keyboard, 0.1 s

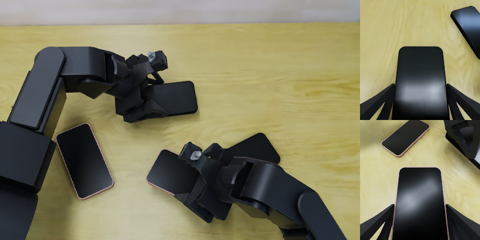R 18 696 219, -63 71 31, 44 0 90, 73. L -41 708 394, 69 72 8, 13 -1 -99, 73. Camera 760, 0 90 44, 100 0 0

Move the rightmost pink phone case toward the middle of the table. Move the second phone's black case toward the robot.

R> a12 s9 q4 x40 L> d5 f1 s2 e2 l1 x40
